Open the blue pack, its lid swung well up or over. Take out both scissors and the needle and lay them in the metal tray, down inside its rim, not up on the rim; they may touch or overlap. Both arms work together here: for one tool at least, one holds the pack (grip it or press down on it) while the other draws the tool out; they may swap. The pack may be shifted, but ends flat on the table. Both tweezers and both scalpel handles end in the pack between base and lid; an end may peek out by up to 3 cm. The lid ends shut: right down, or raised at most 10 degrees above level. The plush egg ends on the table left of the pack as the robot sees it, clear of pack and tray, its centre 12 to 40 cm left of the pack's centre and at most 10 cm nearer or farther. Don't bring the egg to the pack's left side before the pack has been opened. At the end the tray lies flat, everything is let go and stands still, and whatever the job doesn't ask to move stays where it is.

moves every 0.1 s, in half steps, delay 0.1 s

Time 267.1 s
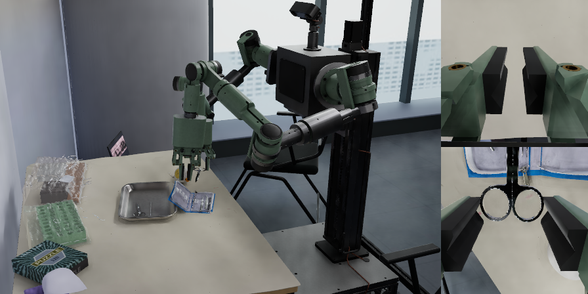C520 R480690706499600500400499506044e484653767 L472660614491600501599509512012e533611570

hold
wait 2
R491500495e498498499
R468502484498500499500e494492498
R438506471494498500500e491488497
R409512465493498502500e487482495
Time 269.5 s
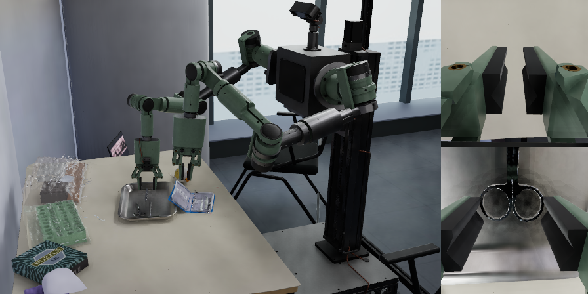C520 R429715700497600495401497489044e476642764 L472660614491600501599509512012e533611570

R502508501
hold
hold
hold
R500500500500500500514
R500500500500500500513
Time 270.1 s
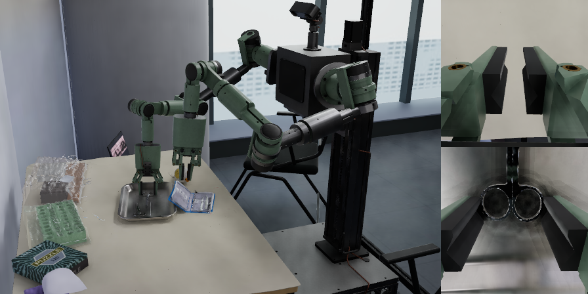C520 R428715700496600495401496489046e477643764 L472660614491600501599509512012e533611570

R500500500500500500511
hold
hold
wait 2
R500476500
R500450500
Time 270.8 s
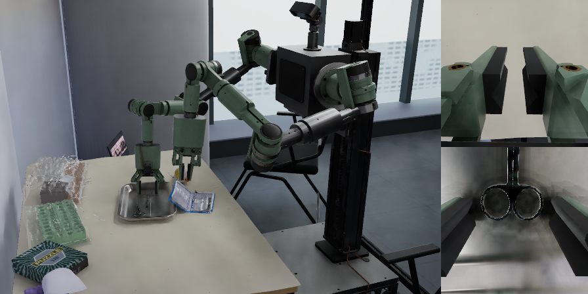C520 R429714700497600496401496489055e477642764 L472660614491600501599509512012e533611570

R499432502500500500495
R500420500500500500495
R500416500499500502495
R500416500
R500428500
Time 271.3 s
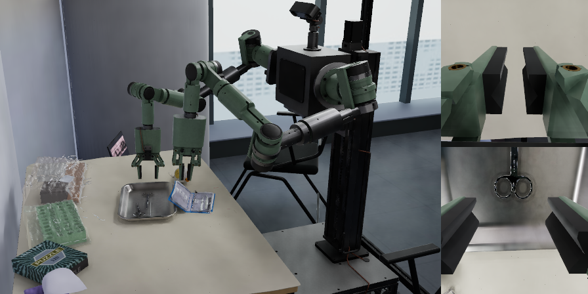C520 R429694700496600495401496488051e476637761 L472660614491600501599509512012e533611570

R500436500e557480438
R507468498
R505494498
hold
hold
